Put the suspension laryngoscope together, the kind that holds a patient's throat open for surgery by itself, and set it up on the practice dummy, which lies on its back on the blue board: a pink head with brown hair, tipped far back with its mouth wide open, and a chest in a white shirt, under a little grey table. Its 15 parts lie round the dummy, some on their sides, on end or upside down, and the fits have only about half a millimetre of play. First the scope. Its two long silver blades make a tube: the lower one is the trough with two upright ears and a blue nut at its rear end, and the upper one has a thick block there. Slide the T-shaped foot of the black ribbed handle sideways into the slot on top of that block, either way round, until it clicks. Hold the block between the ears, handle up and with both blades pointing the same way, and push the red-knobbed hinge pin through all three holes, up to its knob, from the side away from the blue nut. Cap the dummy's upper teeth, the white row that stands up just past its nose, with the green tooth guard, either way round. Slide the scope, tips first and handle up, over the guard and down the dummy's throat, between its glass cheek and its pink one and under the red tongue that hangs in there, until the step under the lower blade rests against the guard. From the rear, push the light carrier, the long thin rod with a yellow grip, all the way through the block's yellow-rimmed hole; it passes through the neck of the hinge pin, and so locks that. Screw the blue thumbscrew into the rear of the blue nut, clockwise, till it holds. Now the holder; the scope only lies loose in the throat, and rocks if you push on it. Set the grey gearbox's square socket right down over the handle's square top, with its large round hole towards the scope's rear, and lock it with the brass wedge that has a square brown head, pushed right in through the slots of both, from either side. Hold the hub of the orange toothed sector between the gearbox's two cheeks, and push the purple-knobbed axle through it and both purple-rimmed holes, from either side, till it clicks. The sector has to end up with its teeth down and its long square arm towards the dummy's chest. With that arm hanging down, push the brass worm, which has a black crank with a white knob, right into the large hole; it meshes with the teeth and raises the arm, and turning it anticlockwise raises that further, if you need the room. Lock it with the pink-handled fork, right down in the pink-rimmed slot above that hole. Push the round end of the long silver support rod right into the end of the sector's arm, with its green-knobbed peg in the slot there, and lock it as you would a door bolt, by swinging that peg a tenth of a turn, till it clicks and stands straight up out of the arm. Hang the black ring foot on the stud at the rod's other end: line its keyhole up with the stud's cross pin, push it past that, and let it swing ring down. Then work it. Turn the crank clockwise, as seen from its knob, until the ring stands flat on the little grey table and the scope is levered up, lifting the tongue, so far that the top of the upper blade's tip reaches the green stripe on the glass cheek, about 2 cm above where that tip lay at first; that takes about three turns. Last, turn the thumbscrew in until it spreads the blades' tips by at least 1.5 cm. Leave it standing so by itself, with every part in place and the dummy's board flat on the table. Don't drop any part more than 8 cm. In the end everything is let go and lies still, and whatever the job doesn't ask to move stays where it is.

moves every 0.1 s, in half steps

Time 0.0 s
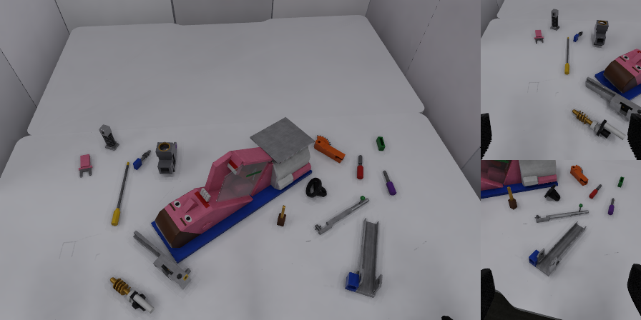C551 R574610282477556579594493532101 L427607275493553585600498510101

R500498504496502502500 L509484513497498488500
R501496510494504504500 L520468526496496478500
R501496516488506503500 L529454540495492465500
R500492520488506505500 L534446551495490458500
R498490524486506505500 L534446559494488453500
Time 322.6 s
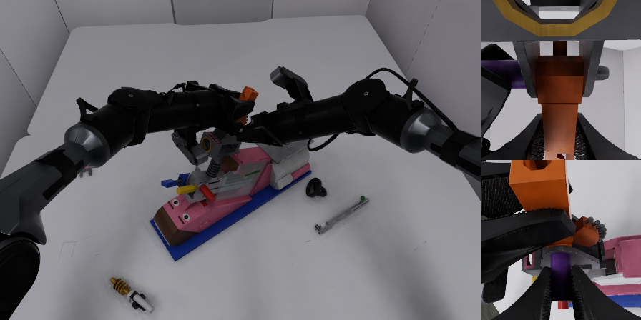C551 R499611357420554527560567543015 L502601369576537554441501581020

R500500496
R501500492
R500500494500498500514
R500500494500498500514
R500500494500498500510
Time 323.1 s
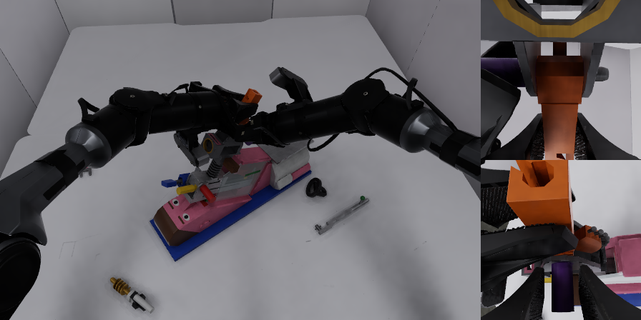C551 R499611357420554526560567543026 L504601367577537552444500583020

R500498496 L489500509500494500490
R502498496 L489500509498492500490
R502500496 L489500509498494500490
R500498496 L489500509498494500490
R500500496 L491500507
R500498496 L491500507
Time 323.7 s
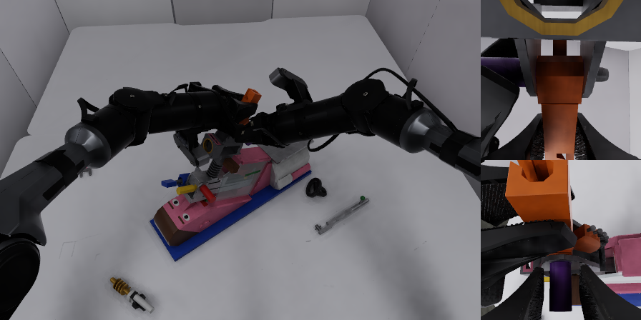C551 R499611357420555526560567544027 L503601367577537552443501582020

R500498496 L493500508
R500496498 L494500506
R500496498 L496500506
R500494500 L496500504
R500494500 L496500504
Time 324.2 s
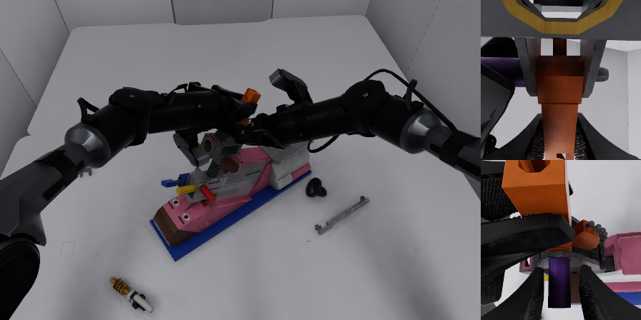C551 R499612356420555526560567544027 L503601368576537553443501582020

R500496500 L496500504
hold
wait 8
R527478494
R555456486500502500500
R556428474510498497500
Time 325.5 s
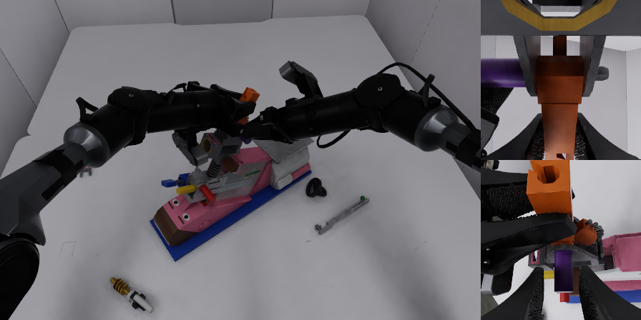C551 R502607356420553527559567544027 L503601368576537553442501582020

R545414463519494493500
R523472482515490485474
R508534503508488481474
R503554514501492484488
R502566532497496490500
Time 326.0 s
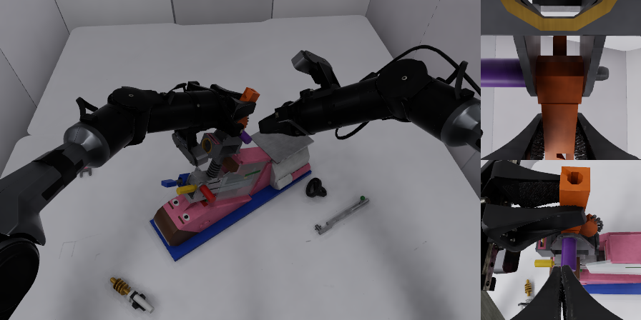C551 R508602354422556527561559552000 L503601368576537553442501582020

R500568546494502494500
R500568554492504497500
R501540570496510506500
R504510581499514512500
R504492579501516514500
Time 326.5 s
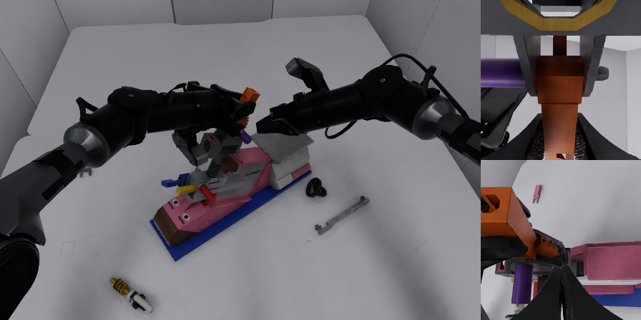C551 R508611364422556527561563548000 L503601368576537553442501582020

R503492558501512512500
R489466537501512512500
R474438524503512514500
R479446518503510510500
R485470509502506506500
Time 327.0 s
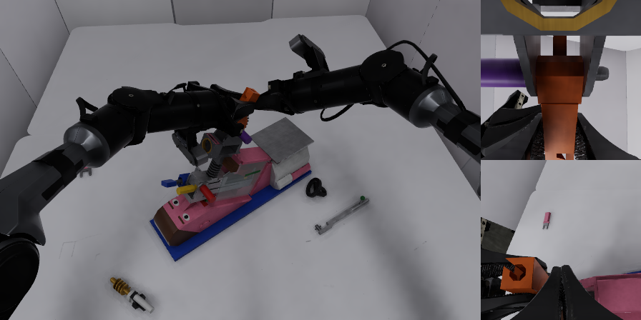C551 R505603371419549533559567544000 L503601368576537553442501582020

R494492506
R498496506
R498498506
R498498506
R498498504
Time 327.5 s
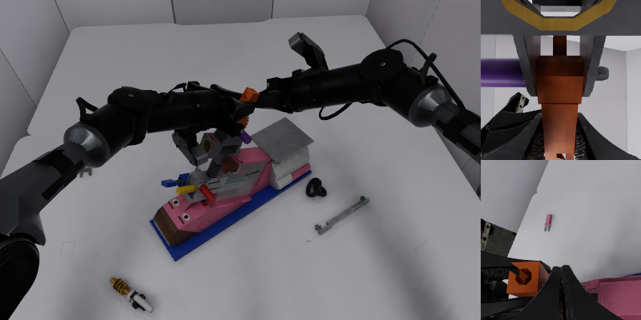C551 R505602371419548534559568544000 L503601368576537553442501582020

hold
hold
hold
hold
L500500500500500500517
L500500500500500500517
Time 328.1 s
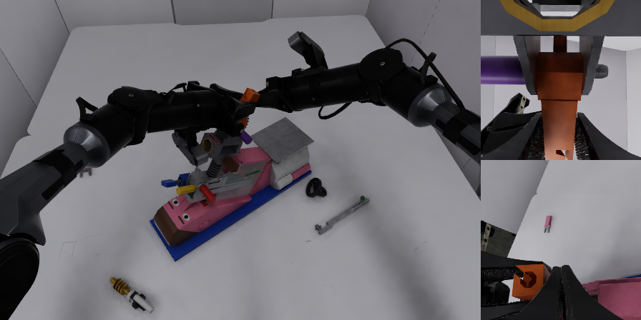C551 R505602371420548535559567544000 L503601368576537553442501582028

L502500500500500500513
L500504498
L500504498
L500504498
L500504498
L500504498
L500504498
R506512504 L500504498
R509524511 L500504498
R513534513
R515544513
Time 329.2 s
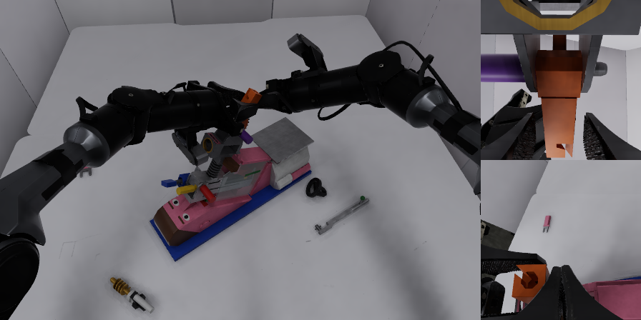C551 R505604372419548534559567545000 L503601368576537553442501582035

R517552513
R517552511
R512554507
R508552505
R504552500
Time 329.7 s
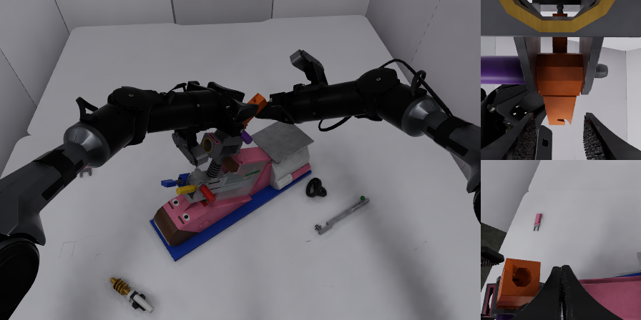C551 R507612374420548535560567545000 L503601368576537553442501582035

R502552498
R496552496
R492550493
R487548489
R483544485
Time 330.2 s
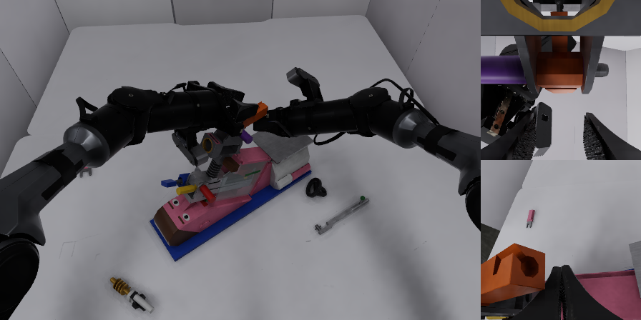C551 R506621373420548535560567544000 L503601368576537553442501582035

R481542483
R483540481
R496530476
R508520475
R514510475
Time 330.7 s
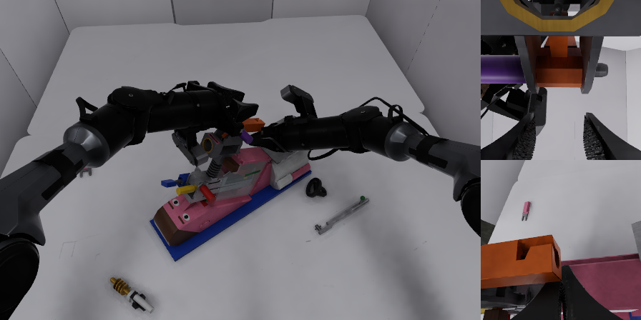C551 R505627369420549535560567544000 L503601368576537553442501582035

R511498483
R511494487
R513496487
R515498483
R515498483
